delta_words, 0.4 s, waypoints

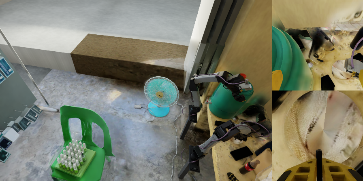R 859 1258 634, 16 94 30, 87 1 -49, 6. L 835 924 821, 81 56 -17, -22 2 -98, 94. Camera 1328, 0 73 69, 100 0 0

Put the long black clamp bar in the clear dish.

R right 10 down 26 away 8 tipaway 0 close 6 L right 0
